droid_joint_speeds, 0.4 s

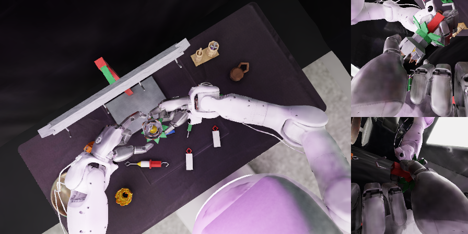R joints 48 -29 30 76 -63 15 20, 433 65 201, -38 93 -1, -91 -37 21, 14, tips -47 -82 193, -45 -105 193, -27 -77 97, -7 -80 91, 11 -88 81. L joints 64 -55 24 89 -68 21 24, 444 90 269, -34 -81 -47, 93 -37 -2, 79, tips -59 51 196, -60 143 197, -27 77 97, -6 80 92, 12 87 83. Camera 379 24 1045, 6 -5 -100, -58 -81 0

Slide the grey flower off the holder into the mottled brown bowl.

[0.00, 0.00, 0.00, 0.00, 0.00, 0.00, 0.00, 1.00, 0.000, 0.000, 0.000, 0.000, 0.000, 0.000, 0.000, 0.000, 0.000, 0.000, 0.000, 0.000, 0.000, 0.000, 0.000, -0.11, 0.05, 0.15, 0.03, -0.06, 0.04, -0.07, 0.16, 0.000, 0.000, 0.000, 0.000, 0.000, 0.000, 0.000, 0.000, 0.000, 0.000, 0.000, 0.000, 0.000, 0.000, 0.000]
